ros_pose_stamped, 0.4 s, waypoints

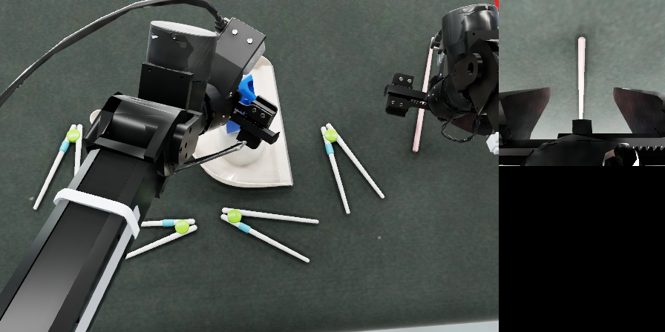R 563 -288 44, 25 -8 -96, 32 95 0, 77. L 558 7 158, 52 -42 -75, 63 78 0, 61. Camera 264 18 707, 33 -3 -94, -8 -100 0
right_pose: {position: {x: 0.5633, y: -0.2876, z: 0.0442}, orientation: {x: 0.162, y: 0.978, z: -0.020, w: 0.131}}
right_gripper: {position: 0.0773}
left_pose: {position: {x: 0.5578, y: 0.0068, z: 0.1575}, orientation: {x: 0.312, y: 0.881, z: -0.120, w: 0.335}}
left_gripper: {position: 0.0610}

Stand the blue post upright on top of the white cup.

right_pose: {position: {x: 0.5632, y: -0.2875, z: 0.0440}, orientation: {x: 0.162, y: 0.978, z: -0.020, w: 0.131}}
right_gripper: {position: 0.0783}
left_pose: {position: {x: 0.5584, y: 0.0069, z: 0.1508}, orientation: {x: 0.313, y: 0.881, z: -0.120, w: 0.335}}
left_gripper: {position: 0.0395}
